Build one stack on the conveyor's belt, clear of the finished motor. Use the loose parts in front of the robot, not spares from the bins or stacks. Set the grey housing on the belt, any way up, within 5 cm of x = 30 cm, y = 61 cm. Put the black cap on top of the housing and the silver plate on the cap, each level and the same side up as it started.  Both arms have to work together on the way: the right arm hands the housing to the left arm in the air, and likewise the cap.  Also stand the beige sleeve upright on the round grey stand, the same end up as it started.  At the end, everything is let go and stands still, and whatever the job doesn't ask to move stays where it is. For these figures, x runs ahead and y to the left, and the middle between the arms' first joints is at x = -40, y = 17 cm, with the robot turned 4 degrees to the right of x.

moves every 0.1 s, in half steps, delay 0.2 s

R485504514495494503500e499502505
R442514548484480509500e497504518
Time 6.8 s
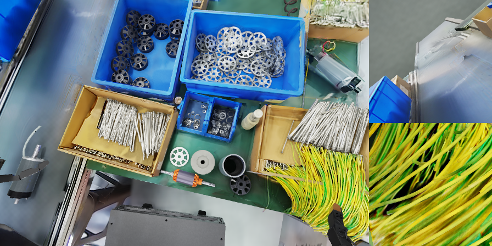C576 R602641216508563578401499511150e595633124 L339644268508539592600499492151e291626196

R386518578473462513500e494508534
R342512586468448512500e492508542
R324500571472442507500e492508542
R341488545479448503500e492506535
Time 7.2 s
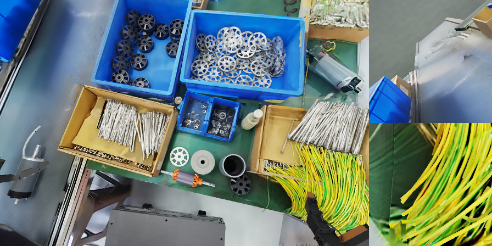C576 R589645226492572569400494495150e594634127 L339644268508539592600499492151e291626196

R397486521489466502500e495504524
R460492507498486501500e501500509
R494498501
hold
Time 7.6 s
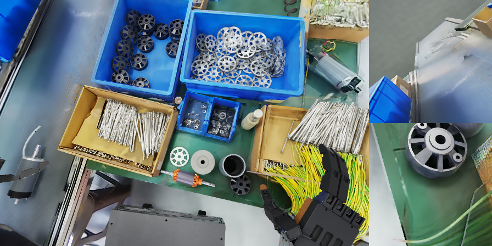C576 R557644236468582548409487461150e593635134 L339644268508539592600499492151e291626196

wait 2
R492502507499496498500e503500505
R469504523496484498500e512500516
R444506535493470495500e522498529
R426506541491460493500e530496540
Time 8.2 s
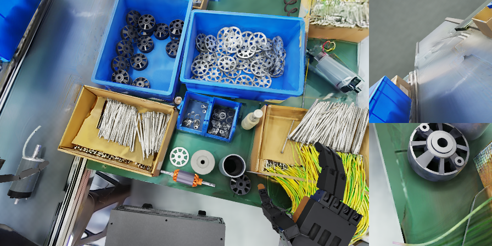C576 R556644237468582547409488460150e593635135 L339644268508539592600499492151e291626196

R414506539490454492500e536494546
R413506530492452491500e536490546
R422504518495456491500e534490543
R441502507495466491500e525490534
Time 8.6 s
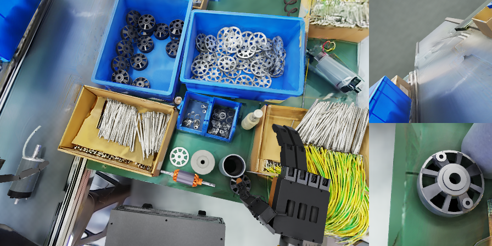C576 R537646246460587528427488433150e600634144 L339644268508539592600499492151e291626196

R466500501497480495500e515494521
R488500500499494498500e505498509
hold
hold
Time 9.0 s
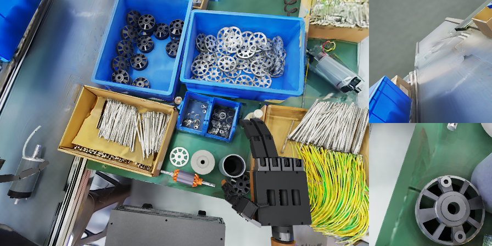C576 R527647247459590517442489419150e605632150 L339644268508539592600499492151e291626196

hold
hold
R500510496500500496460
R501520490498500492460
R502524487496500493500
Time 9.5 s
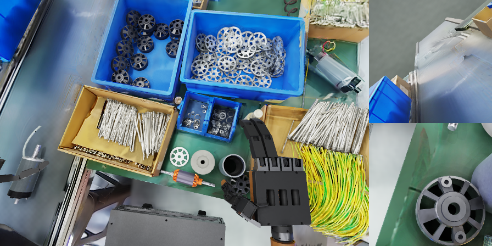C576 R527647247460590517442489419131e605632150 L339644268508539592600499492151e291626196

R502526492496500493500
R501526497498500492500
R499522498498500492500
R500518500497500495500
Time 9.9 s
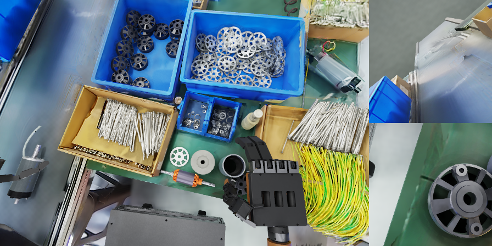C576 R527652245465593514441491419111e604633149 L339644268508539592600499492151e291626196

R500518500
R500518500
R500516500
R500514500
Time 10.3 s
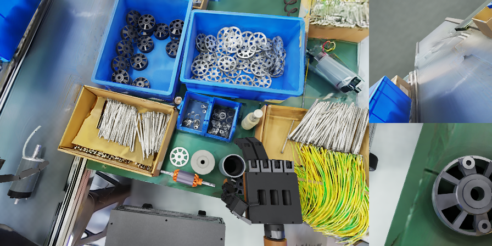C576 R527656245468594513441491420111e603633149 L339644268508539592600499492151e291626196

R500512500
R502512499
R502508499
R500508500
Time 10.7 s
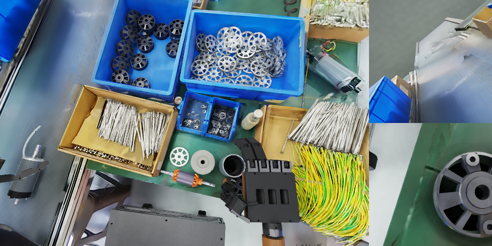C576 R527659245468594513441491420111e603633149 L339644268508539592600499492151e291626196

R500508500
R500508500
R500508500
R500506500
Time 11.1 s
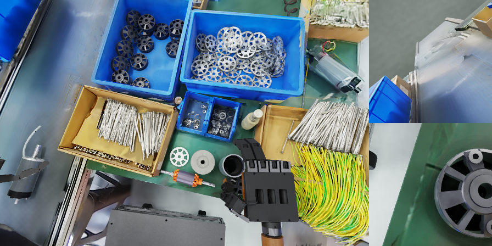C576 R527661245468594513441491420111e604633149 L339644268508539592600499492151e291626196

R500504500
R500506500
R500506500
R500504500
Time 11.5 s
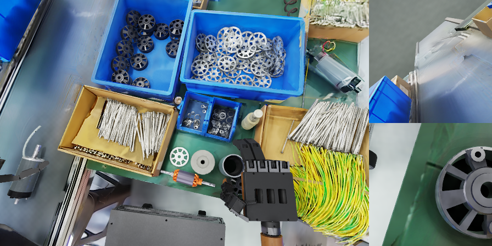C576 R527662245468594513441491420111e604633149 L339644268508539592600499492151e291626196

R500504500
R500504500
R500504500
R500504500
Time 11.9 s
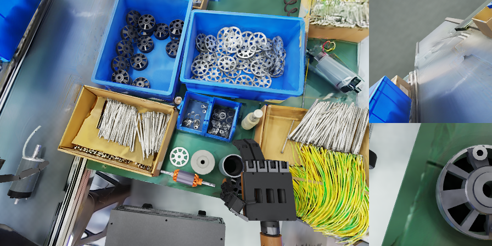C576 R527663245468594513441491420111e603633149 L339644268508539592600499492151e291626196

R500504500
R500506500
R500506500
hold
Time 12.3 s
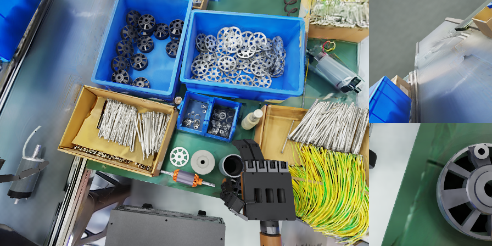C576 R527664245468594513441491420111e603633149 L339644268508539592600499492151e291626196

hold
hold
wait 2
R500500500500500500460
R500500500500500500460
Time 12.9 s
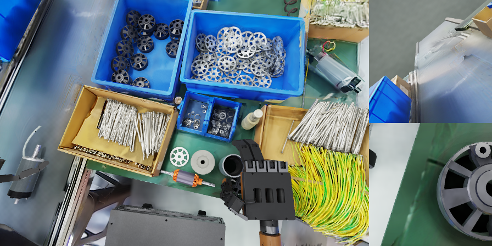C576 R527665245468594513441491420111e603633149 L339644268508539592600499492151e291626196

R500500500500500500472
R500500500500500500475
R500500500500500500487
hold
